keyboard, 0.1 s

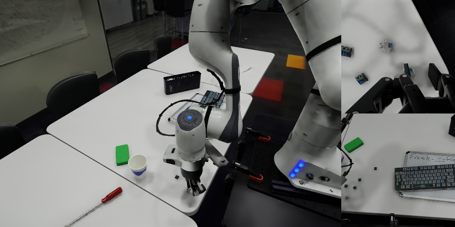R 69 661 402, 8 100 1, 44 -3 -90, 34. Camera 689, -1 60 80, 100 2 0

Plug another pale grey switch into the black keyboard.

-
